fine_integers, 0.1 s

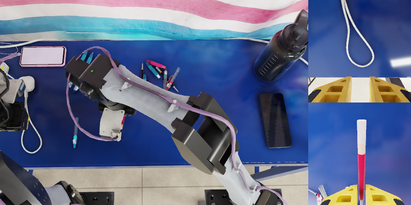R 259 92 65, 7 -16 -99, 20 97 -14, 4. L 205 365 109, -1 0 -100, -1 -100 0, 15. Camera 1 25 847, 33 -2 -94, -2 -100 1
25870,9249,6504,2968,30327,-2281,434,20504,36490,10918,31380,-143,-181,1519

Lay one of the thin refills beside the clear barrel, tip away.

22857,10470,5760,1110,30423,-4352,0,20505,36487,10923,31381,-145,-178,1488
